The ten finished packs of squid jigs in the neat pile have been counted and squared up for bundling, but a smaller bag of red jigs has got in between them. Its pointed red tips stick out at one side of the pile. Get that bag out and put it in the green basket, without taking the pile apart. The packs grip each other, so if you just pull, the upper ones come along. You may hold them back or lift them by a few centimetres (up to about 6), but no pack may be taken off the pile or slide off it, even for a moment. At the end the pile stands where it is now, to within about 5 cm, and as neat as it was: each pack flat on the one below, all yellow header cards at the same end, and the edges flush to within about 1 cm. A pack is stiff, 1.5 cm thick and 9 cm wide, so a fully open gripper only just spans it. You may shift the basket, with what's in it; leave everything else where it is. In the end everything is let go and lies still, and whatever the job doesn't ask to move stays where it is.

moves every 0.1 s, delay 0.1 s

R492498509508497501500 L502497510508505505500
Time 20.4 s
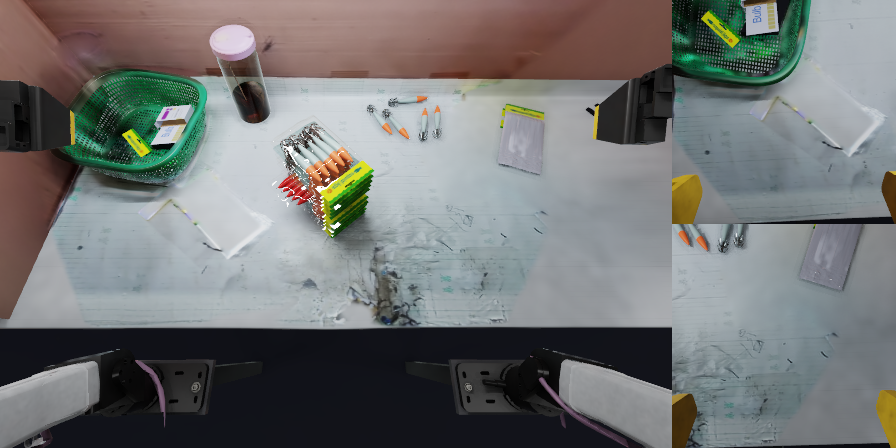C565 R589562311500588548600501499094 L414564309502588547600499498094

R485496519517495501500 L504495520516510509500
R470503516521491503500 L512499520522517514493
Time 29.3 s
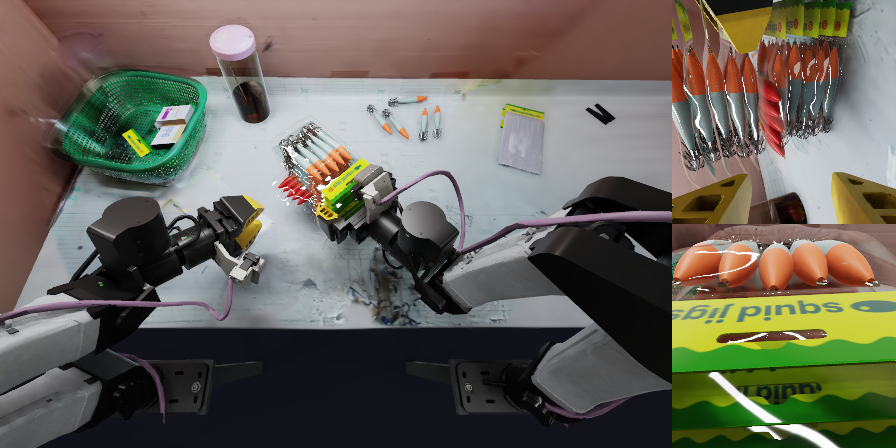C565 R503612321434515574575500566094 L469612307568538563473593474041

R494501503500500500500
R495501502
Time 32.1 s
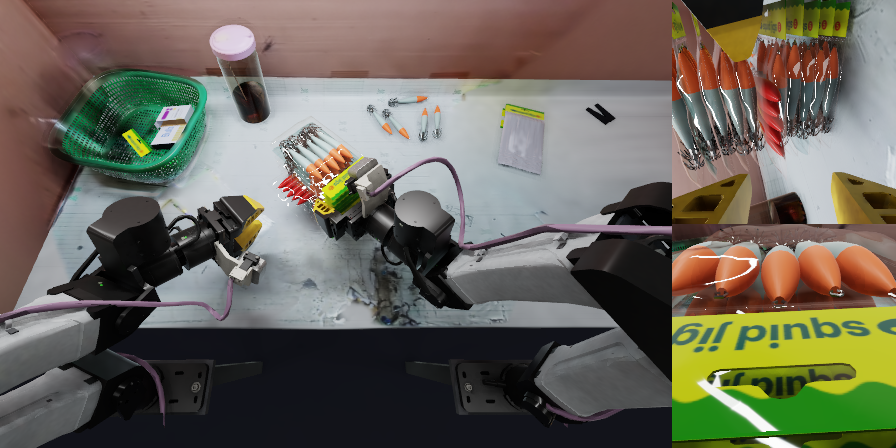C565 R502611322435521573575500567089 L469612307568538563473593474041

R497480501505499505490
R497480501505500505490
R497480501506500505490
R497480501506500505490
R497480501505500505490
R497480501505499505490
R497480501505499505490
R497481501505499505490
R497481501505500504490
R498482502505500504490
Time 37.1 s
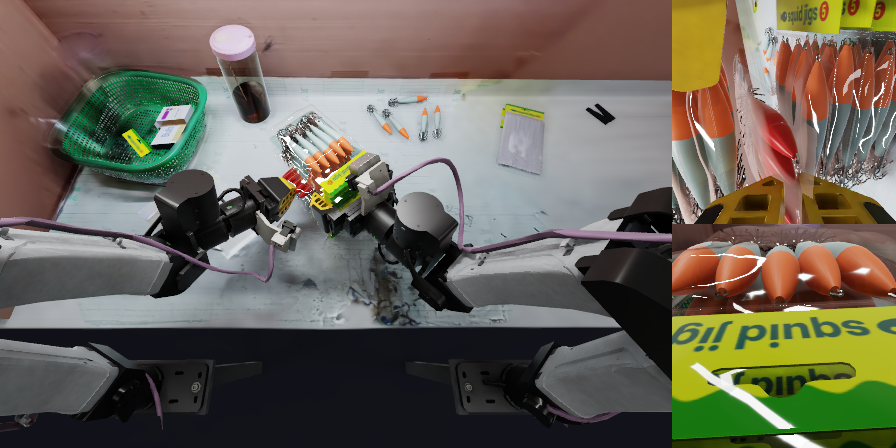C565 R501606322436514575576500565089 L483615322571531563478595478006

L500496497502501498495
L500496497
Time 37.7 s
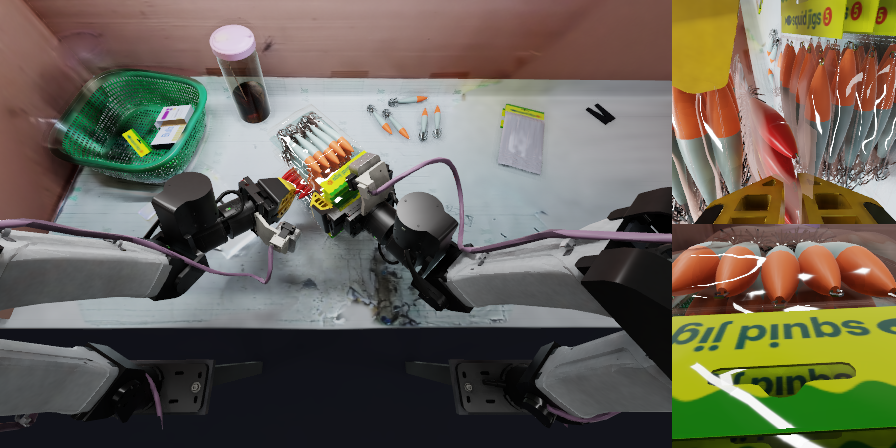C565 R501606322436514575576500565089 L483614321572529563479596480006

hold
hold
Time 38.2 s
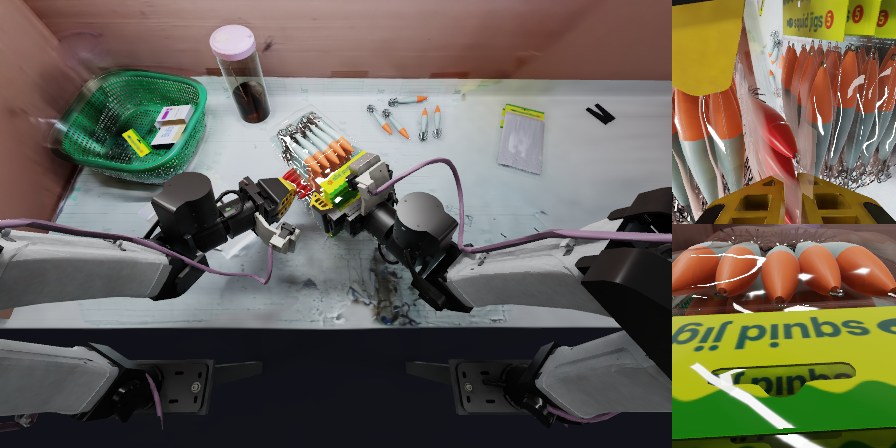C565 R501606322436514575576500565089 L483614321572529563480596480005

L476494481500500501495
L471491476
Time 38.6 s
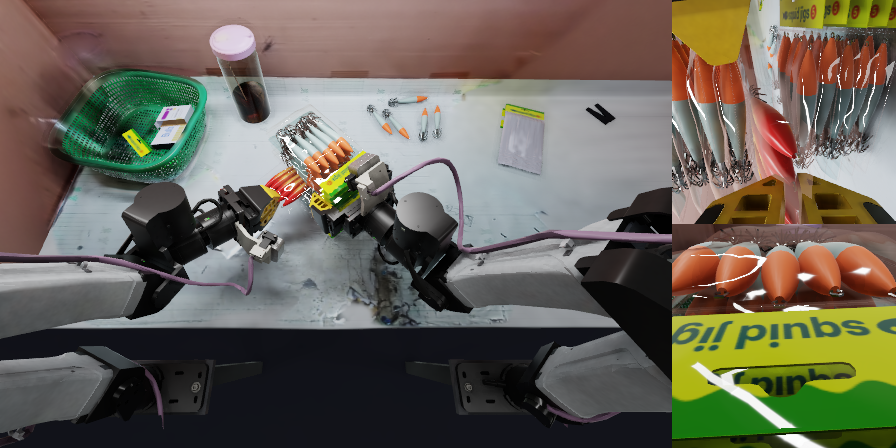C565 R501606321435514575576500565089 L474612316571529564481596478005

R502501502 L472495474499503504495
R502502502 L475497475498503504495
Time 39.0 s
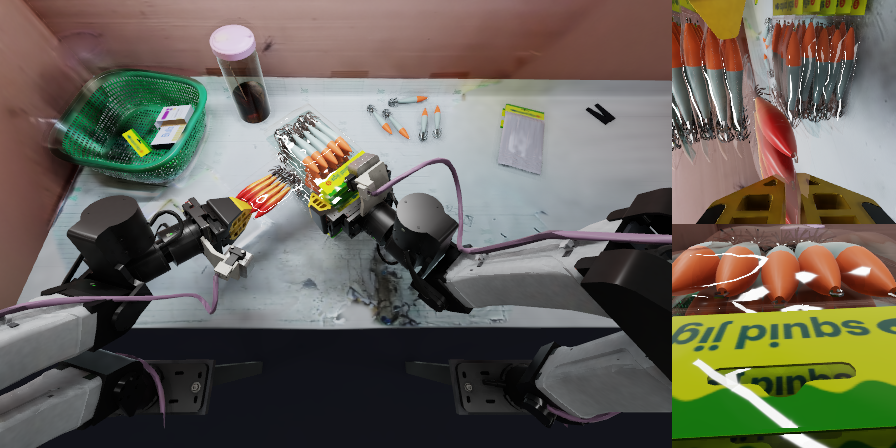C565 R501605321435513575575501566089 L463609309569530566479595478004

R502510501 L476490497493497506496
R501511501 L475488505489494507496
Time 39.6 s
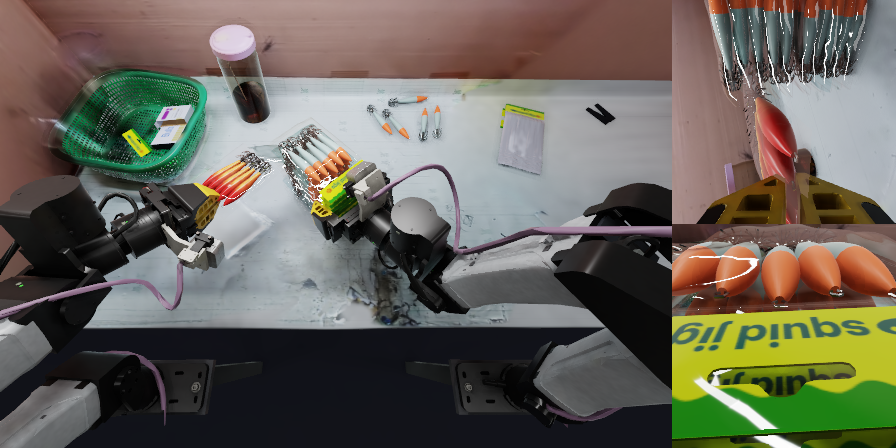C565 R501612321436519575576501565089 L453600311562537570478593471004

R499498502504501503490 L470482516490489508496
R500498502504500503490 L468487516489489508496
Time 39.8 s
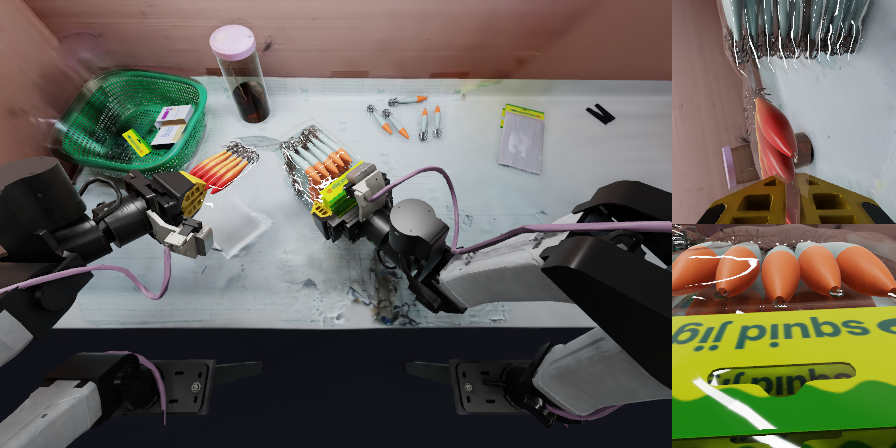C565 R502612321437518575576501564089 L449597313558539572477592468004

R499498502504500504490 L465492517487489507496
R499499501504500503490 L464493518488489507496
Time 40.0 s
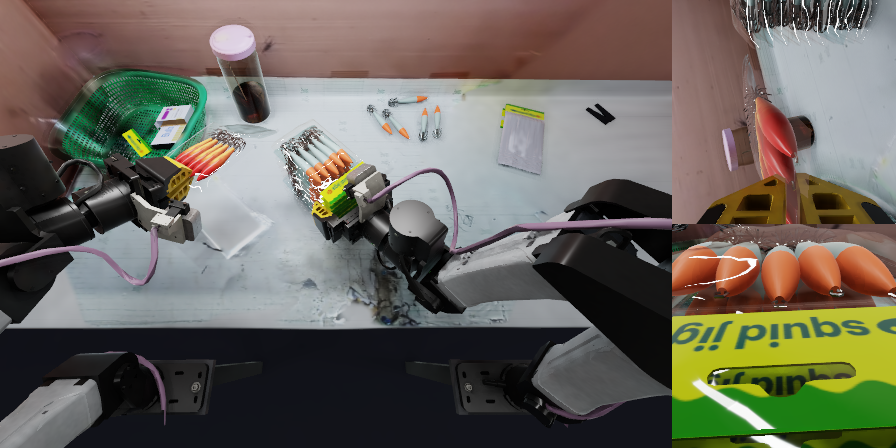C565 R502614321437519575577500564089 L443592317551544574477590463004

R498499500504500503490 L465493520489490506496
R499498501504500503490 L465494521490491506496
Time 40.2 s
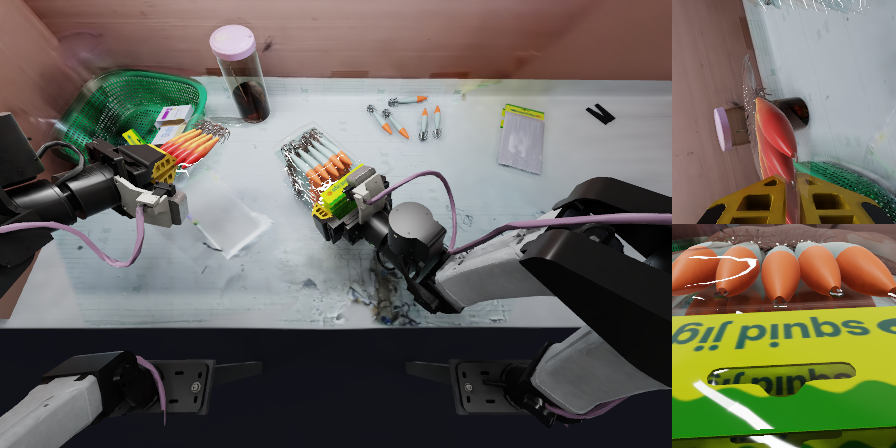C565 R502615321437518575577500564089 L437590321545548575478588457004

R500498501504500503490 L465495522490492505496
R500498500503500502490 L465496523491492505496
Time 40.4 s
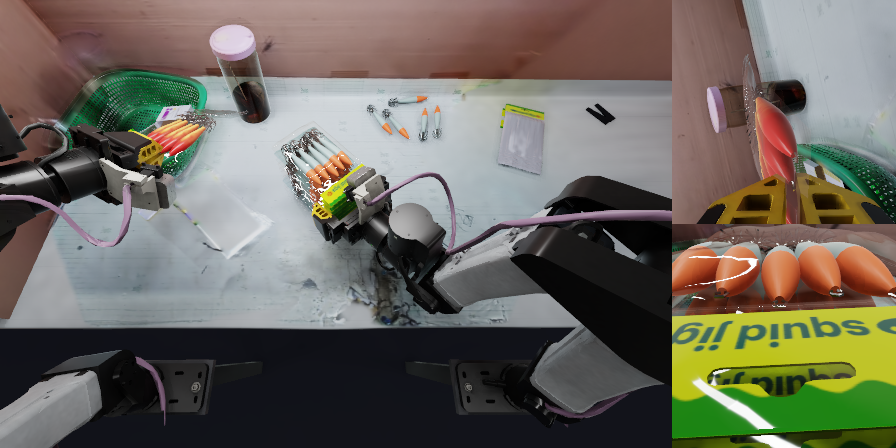C565 R502615321437517576577501564089 L432588325540552575479585452004

R500499500503500502490 L465496524491493505496
R500498500502500502490 L476498515493495504496
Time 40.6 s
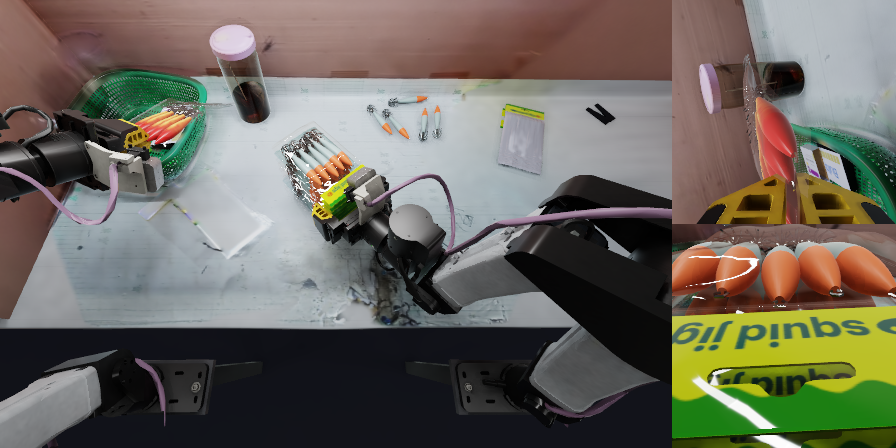C565 R502615321437517576577501564089 L426587330536555575481584449004

R500499500 L475498516493495504496
L474498517493495503496
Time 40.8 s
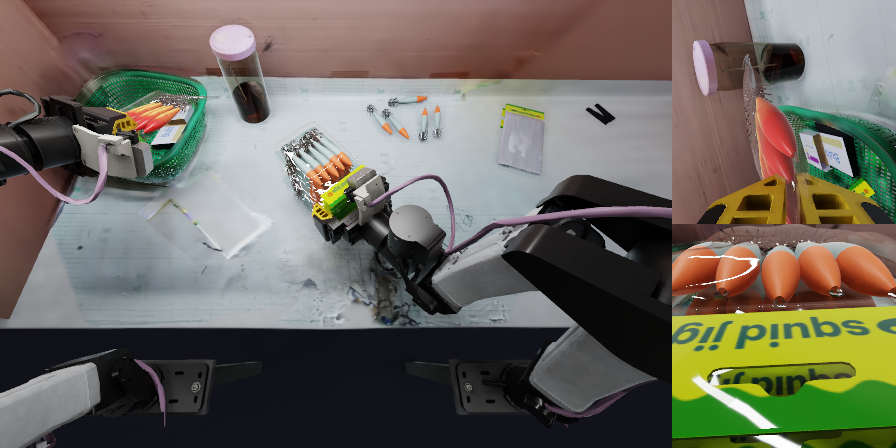C565 R502615321437516576577501564089 L422586333533557575481582446004

L466496524492494504496
R500499500 L474498517493495503496
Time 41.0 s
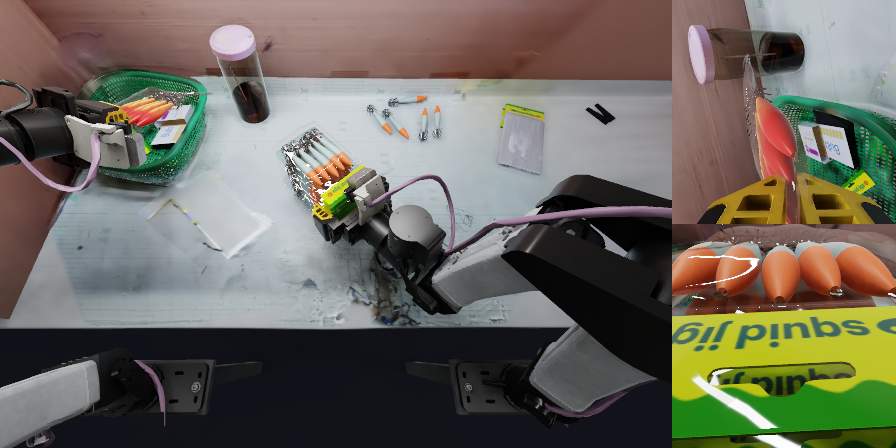C565 R502615321437516576577501564089 L418585337530559575483581444004

L475498516493495503496
L474498516492495503496
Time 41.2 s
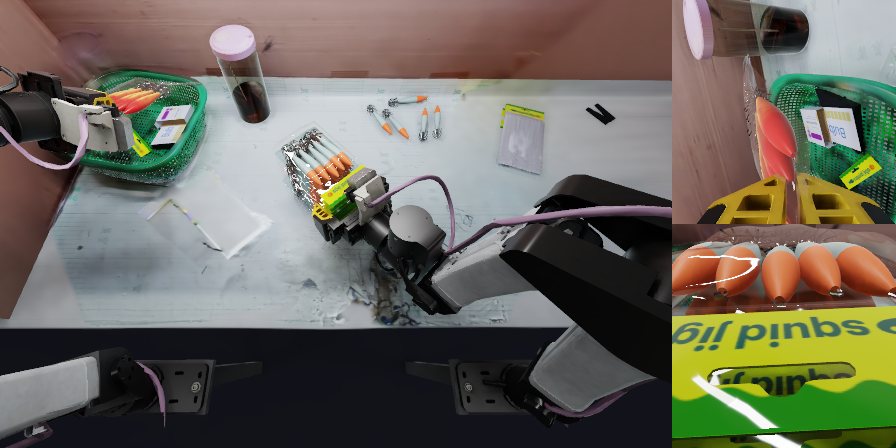C565 R502615321437516576577501564089 L413584341527561575484579441004

L467496523491494503496
R499498500 L474500516493495503496
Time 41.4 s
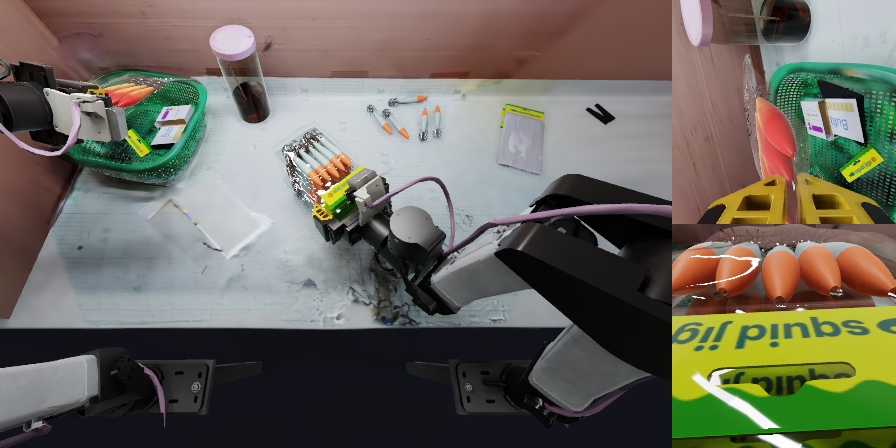C565 R502616321437515576577501564089 L409583344525562574485578439004

R499498501 L475502515492495503496
R499498501 L474502515491494503496
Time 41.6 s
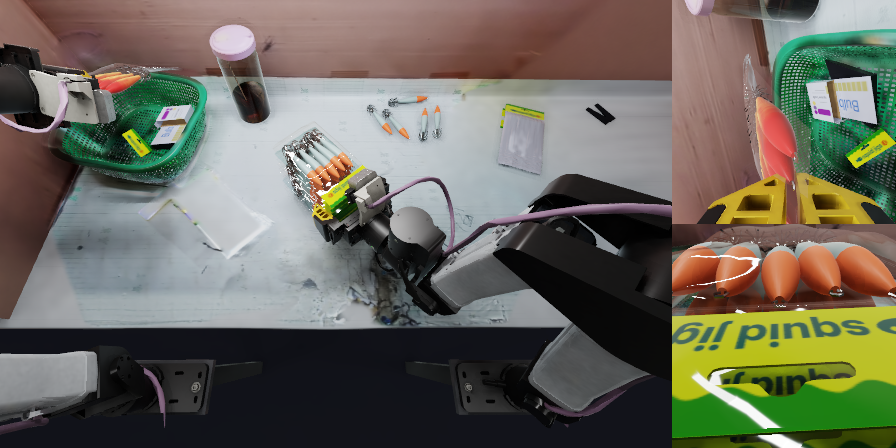C565 R502616321437515576577501564089 L404582348521564574487577438004

R499498500 L467498523490493503496
R499498500 L473501515492494503496
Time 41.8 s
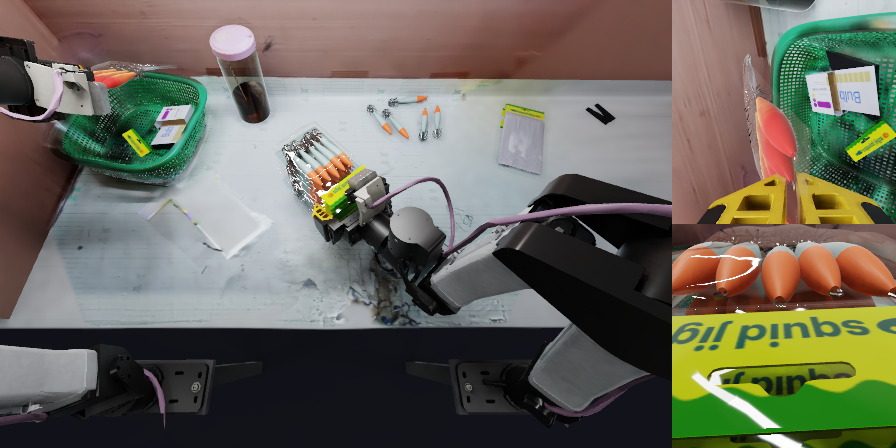C565 R502615321437515576577501564089 L400581352519565573488576436004

L474504513491494502496
L474505513489494501496
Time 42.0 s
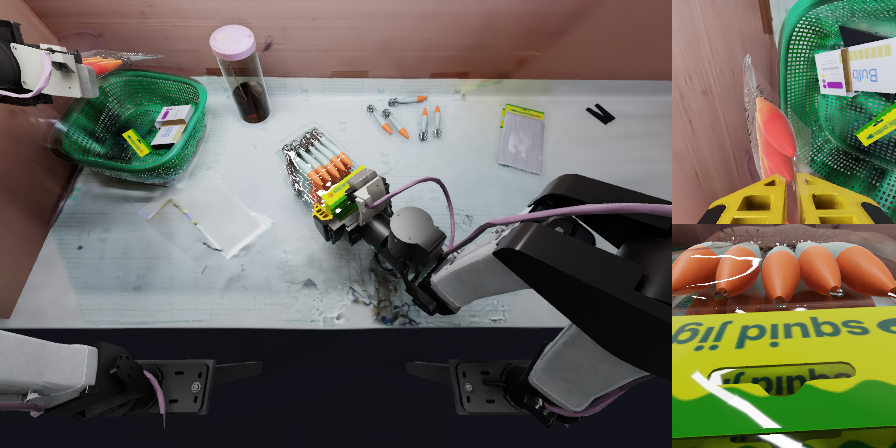C565 R502615321437515576577501564089 L395580356515567573489574434004

L467501522489492502496
L475505513491494501496
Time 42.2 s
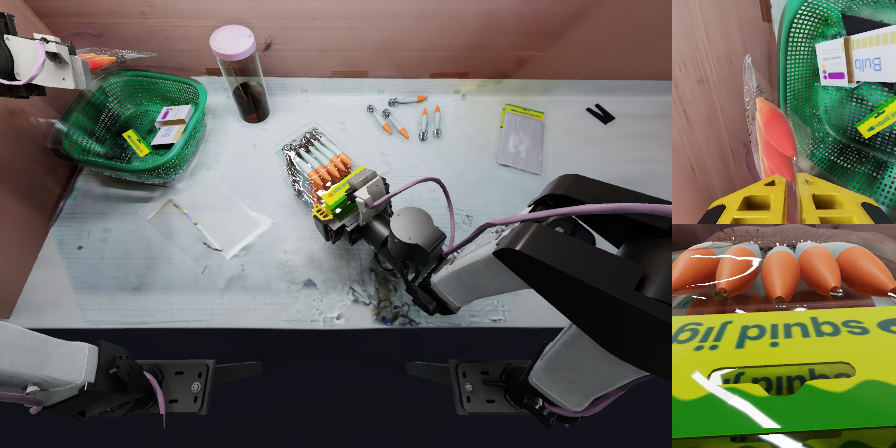C565 R502615321437515576577501564089 L391578360513568572490573432004

L480513509489493500496
L484517507489493499497
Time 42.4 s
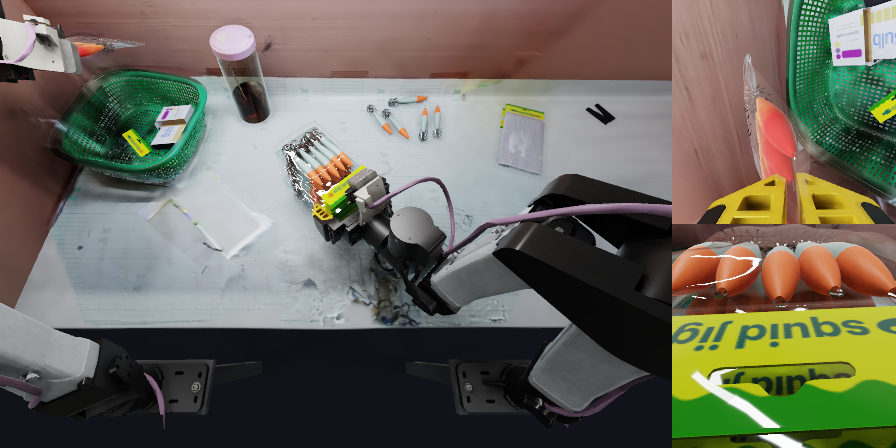C565 R502615321437515576577501564089 L386578364509570571492572431004

L483514513490493500497
L484516511490494500497
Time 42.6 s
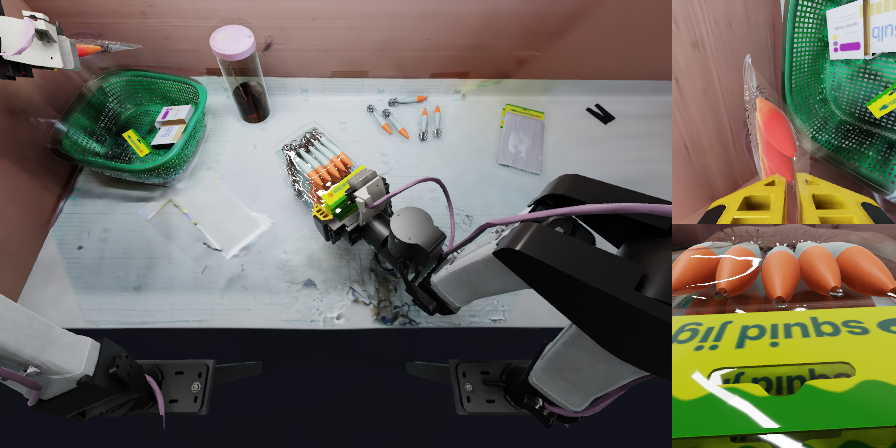C565 R502615321437515576577501564089 L384578366507571570493570429004

L490514503491495500497
L495516500492496500497
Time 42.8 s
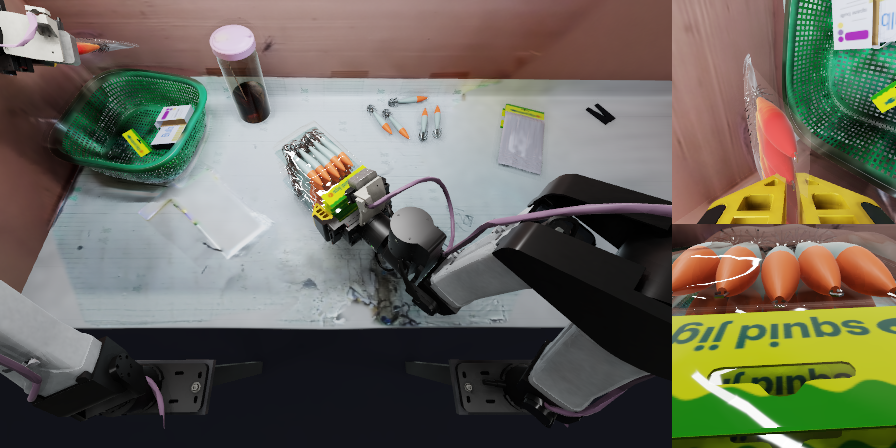C565 R502615321437515576577501564089 L381579369505573568495568427004

L498517498493497499497
L499518500493497499497
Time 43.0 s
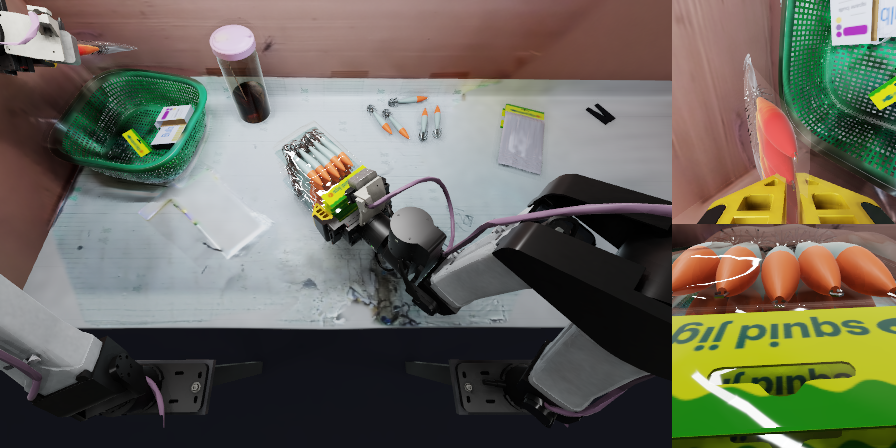C565 R502615321437515576577501564089 L381580369504574567496567426004

L500520502494497499497
L501519503494498500497
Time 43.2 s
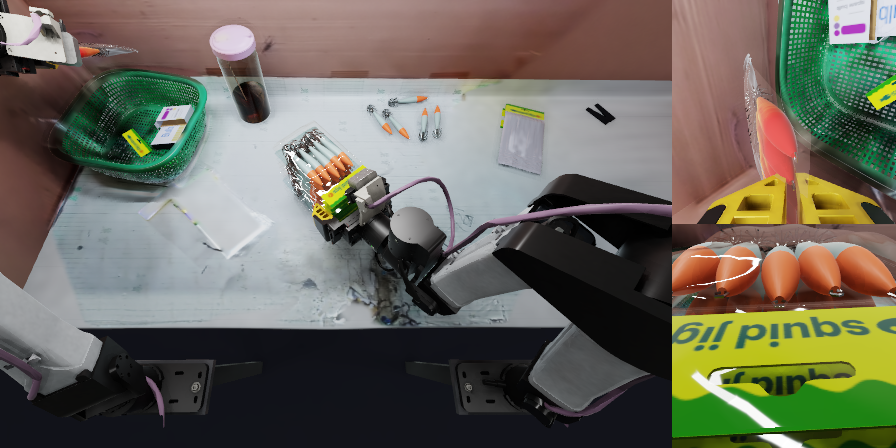C565 R502615321437515576577501564089 L380582369503575566498566425004

L501517503495498500497
L501518504495498500497
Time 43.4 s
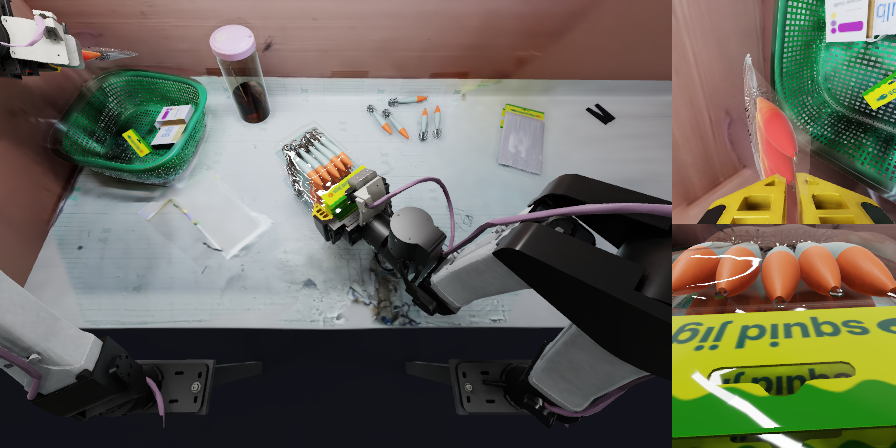C565 R502615321437515576577501564089 L379583370502576565499565424004

L502516504495499500497
L502514503496499500497
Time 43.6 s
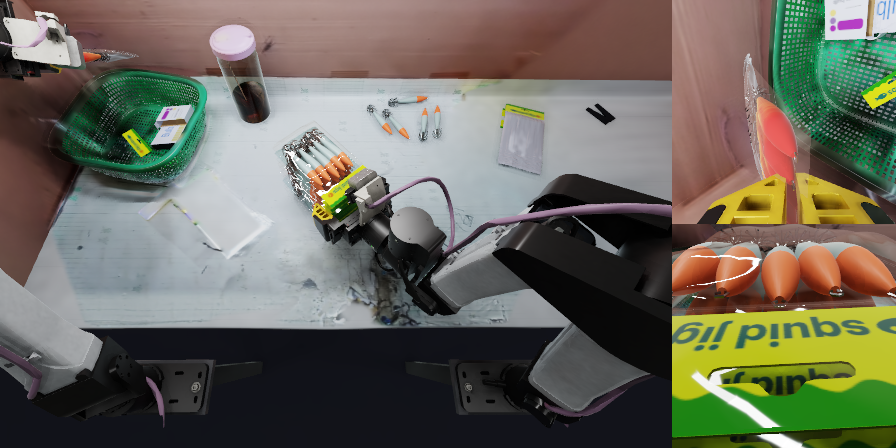C565 R502615321437515576577501564089 L379584370502576565500565424004

L502512502496500500497
L502508501497500501497
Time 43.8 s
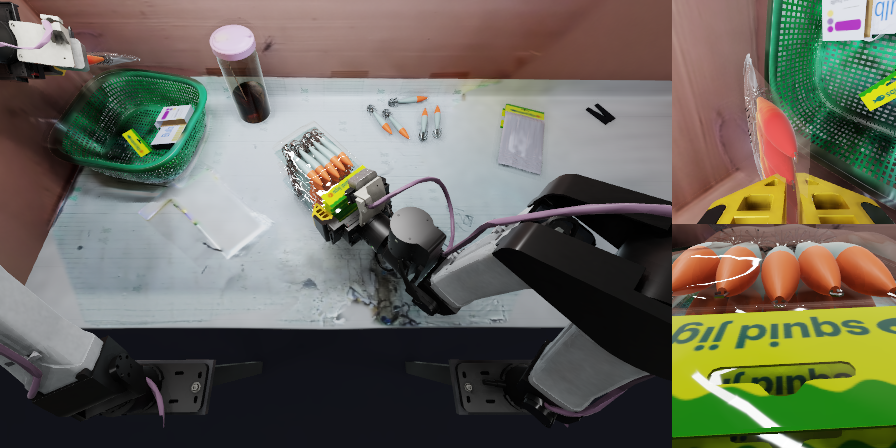C565 R502615321437515576577501564089 L379585370502577564500564423004

L502508501497500501497
L502508501497500500497
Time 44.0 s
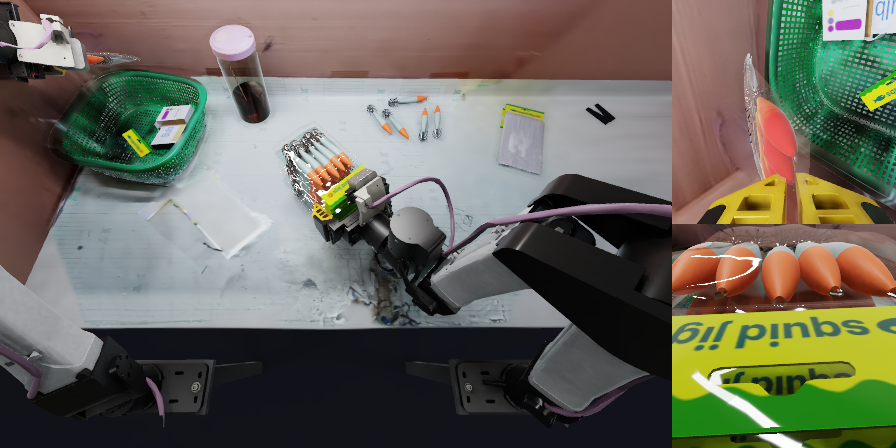C565 R502615321437515576577501564089 L379585370502577564500564423004

L503508501497500500497
L502506500
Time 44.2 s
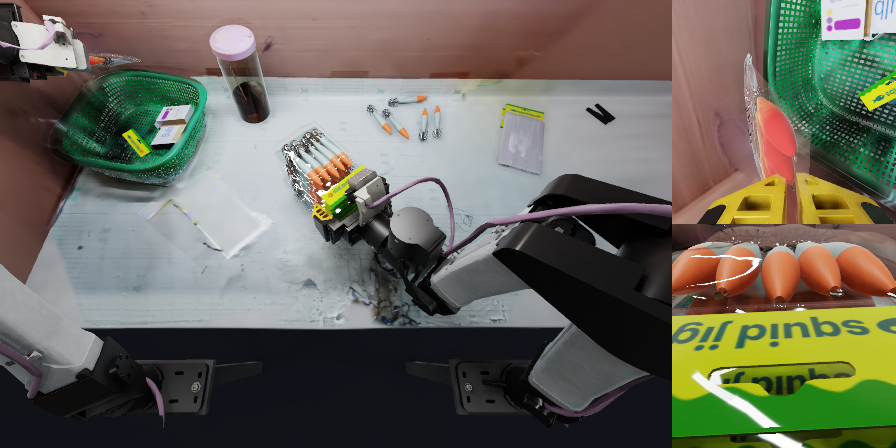C565 R502615321437515576577501564089 L379586371501577564500564423004

L501502499
L501498498
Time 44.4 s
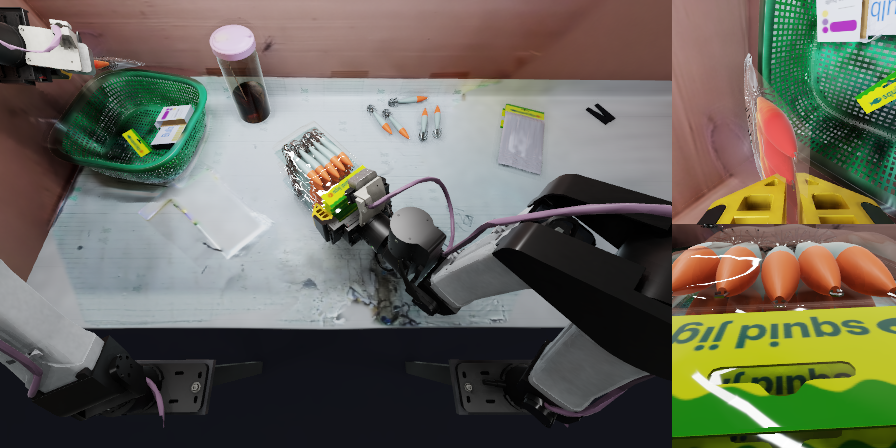C565 R502615321437515576577501564089 L380588371501578562500562422004

L500497499
hold
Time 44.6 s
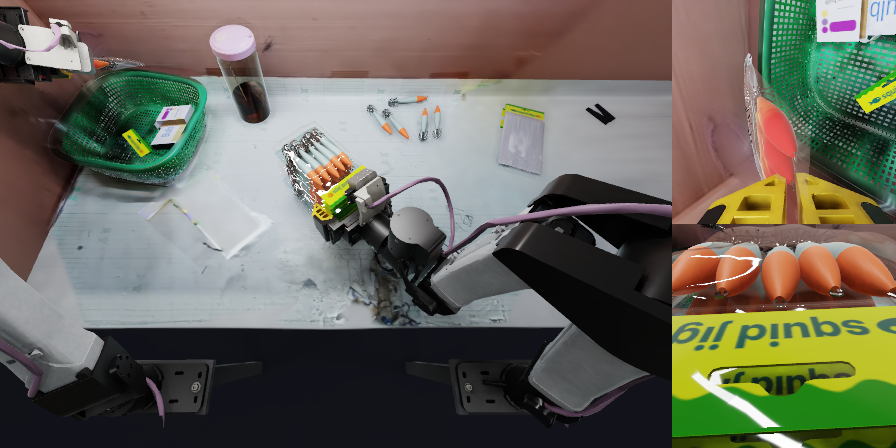C565 R502615321437515576577501564089 L380588371501578562500562422004

hold
hold
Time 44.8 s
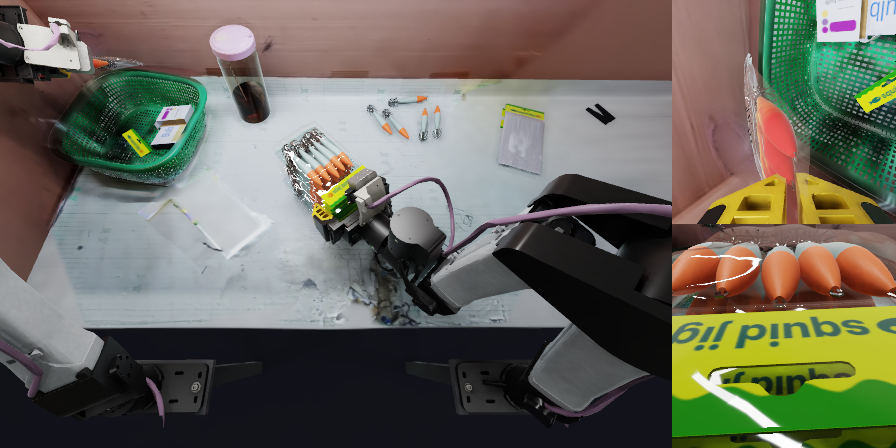C565 R502615321437515576577501564089 L380587371501578562500562422004

hold
hold
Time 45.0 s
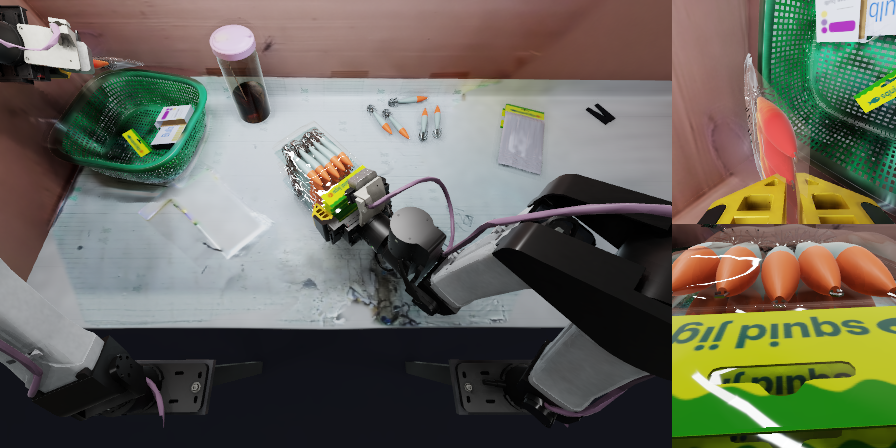C565 R502615321437514576577501564089 L380587371501578562500562422004

hold
R500500500500500500514 L500514500
R500500500500500500505 L500527500
